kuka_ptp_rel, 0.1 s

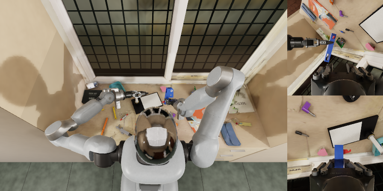R joints 64 75 -141 130 -20 -37 -2, 462 -130 201, 64 31 -71, -19 95 24, 24. L joints 28 -25 26 -109 79 -28 -12, 475 31 277, 32 -88 -36, 60 48 -64, 39. Camera -151 26 1309, 50 2 -86, 0 -100 -2

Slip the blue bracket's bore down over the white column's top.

R: PTP_REL {A1 -0.05, A2 -1.29, A3 1.27, A4 -0.29, A5 -3.31, A6 1.41, A7 -2.29}
R: GRIP(0.0)
L: PTP_REL {A1 -1.12, A2 -0.86, A3 0.17, A4 0.79, A5 1.29, A6 -0.78, A7 -0.99}
L: GRIP(37.7)
